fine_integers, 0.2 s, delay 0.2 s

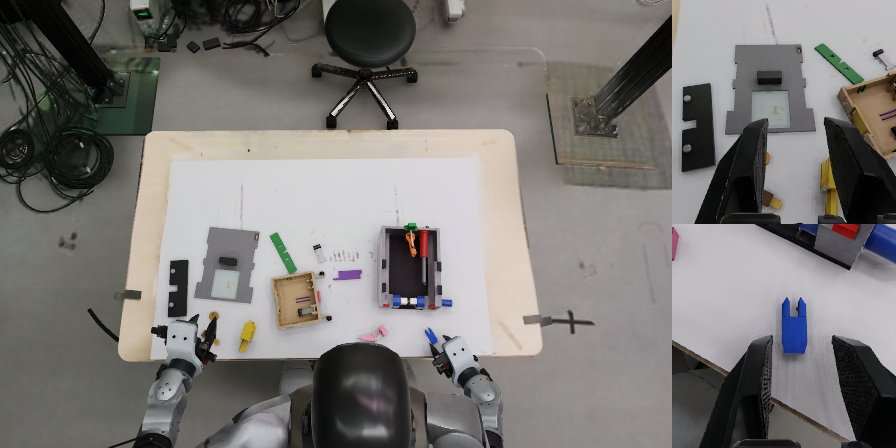R 133 -206 21, 67 35 -65, 48 -88 1, 32. L 172 287 176, 82 -16 -55, -16 -99 4, 31. Camera 65 38 1115, 31 -1 -95, -1 -100 1
13287,-20569,2149,-26031,-6661,-12102,3183,17229,28679,17638,26681,-1891,14217,3094

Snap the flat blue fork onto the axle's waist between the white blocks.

14077,-19929,1238,-25995,-6671,-12004,3302,16940,28888,17137,26936,-2015,13850,3038
